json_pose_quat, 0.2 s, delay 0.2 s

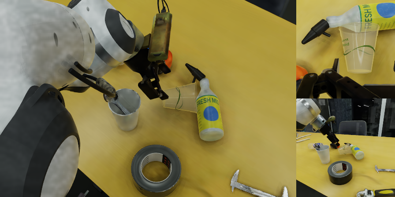R 535 143 96, 34 -47 -81, -79 -61 1, 88. Camera 124 -171 796, 41 38 -83, 69 -73 0
{"arm": {"position": [0.535, 0.143, 0.096], "rotation": [0.142, 0.854, -0.420, 0.271], "gripper": 0.088}}

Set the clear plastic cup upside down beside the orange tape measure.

{"arm": {"position": [0.541, 0.142, 0.098], "rotation": [0.136, 0.858, -0.410, 0.278]}}
